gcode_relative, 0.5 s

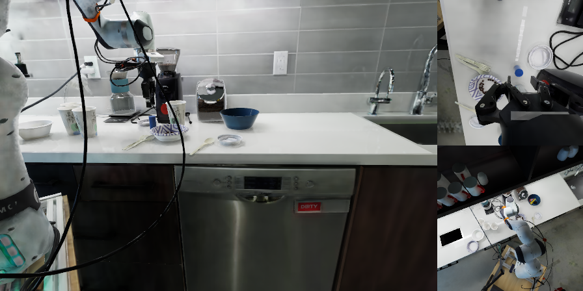R 458 461 114, -1 1 -100, 51 86 0, 58. Camera 141 -564 297, 51 79 -34, 84 -55 -3

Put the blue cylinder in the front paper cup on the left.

G91 G1 X0.7 Y-0.1 Z-25.7 A2.7 B4.8 C0.2 S55.2
